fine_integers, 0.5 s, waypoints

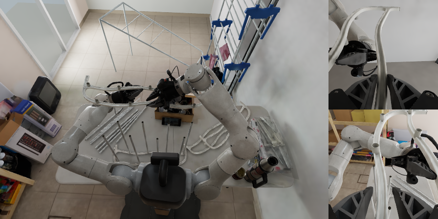R 281 81 726, -11 81 -57, 99 14 0, 31. L 367 138 723, 6 -86 51, 100 7 0, 14. Camera -193 -2 1379, 56 2 -83, 6 -100 1
28140,8096,72553,-15100,-17284,-7850,3123,36732,13786,72277,7719,8196,-13561,1428

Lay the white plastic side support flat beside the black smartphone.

28240,8076,72493,-15141,-17261,-7915,0,36706,13776,72244,7720,8202,-13562,0
